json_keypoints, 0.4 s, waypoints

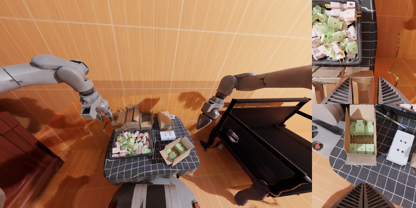R 471 -293 176, -16 31 -94, 86 51 2, 0. L 471 329 227, 26 0 -97, -15 99 -4, 46. Base. Camera 39 23 649, 83 -2 -55, 0 -100 4
{"right": {"points": [490.9, -329.5, 288.2, 462.6, -297.9, 175.5, 479.8, -287.8, 175.8]}, "left": {"points": [440.5, 328.5, 342.7, 466.4, 361.2, 225.4, 476.0, 296.0, 227.9]}, "base": [0.0, 0.0, 0.000]}

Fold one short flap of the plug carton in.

{"right": {"points": [466.0, -292.0, 186.1, 437.3, -260.6, 73.5, 454.6, -250.6, 73.6]}, "left": {"points": [440.5, 328.6, 342.8, 466.4, 361.1, 225.6, 476.0, 296.1, 228.1]}, "base": [-0.1, -0.2, 0.000]}
